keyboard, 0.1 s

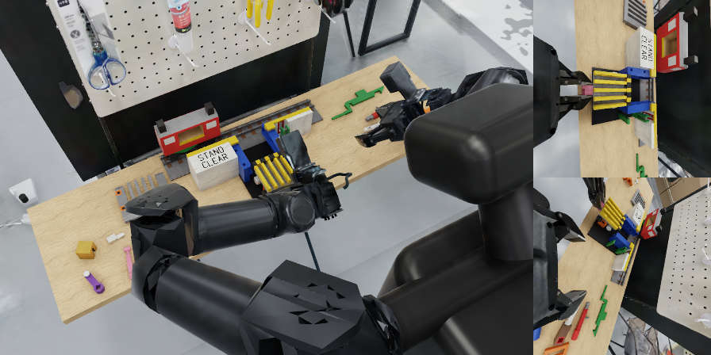R 236 841 716, -57 71 41, 58 0 81, 91. L 49 920 582, -27 82 50, 89 1 45, 20. Camera 1080, 0 83 56, 100 0 0

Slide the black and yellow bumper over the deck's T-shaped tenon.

L> f2 x20
